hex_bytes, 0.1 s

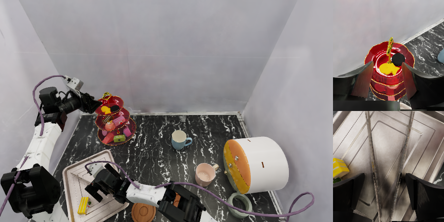R -320 834 317, -73 54 42, 50 0 86, 85. L -346 532 601, 57 15 81, 82 -1 -57, 57. Camera 857, 0 71 70, 100 0 0

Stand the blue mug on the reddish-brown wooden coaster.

85A8077437EE7DB811179800800800800800800681
